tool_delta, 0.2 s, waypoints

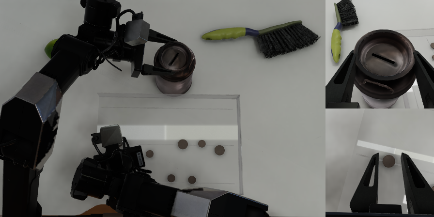R -119 836 131, -17 71 68, 97 2 22, 29. L 8 724 303, 96 26 -10, -10 0 -99, 67. Camera 876, -1 97 25, 100 1 0

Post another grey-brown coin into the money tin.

R495499504500501497499 L500500500500500500493
